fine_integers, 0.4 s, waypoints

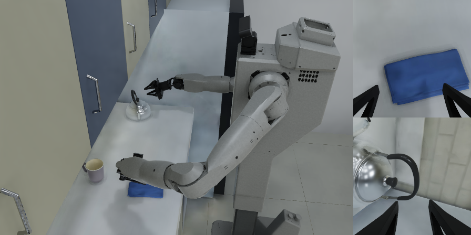R 670 -482 188, 93 10 -35, 34 11 94, 41. L 562 197 92, -5 -56 -83, -99 11 -1, 88. Base. Camera 162 1419 1325, 14 -81 -56, -99 -17 0
66985,-48240,18760,13260,16016,10419,4128,56198,19695,9226,17671,-19796,5490,8815,0,0,0

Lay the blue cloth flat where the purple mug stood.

66983,-48265,18745,13270,16012,10409,4132,54004,19712,7072,16700,-20492,4997,9000,0,0,4
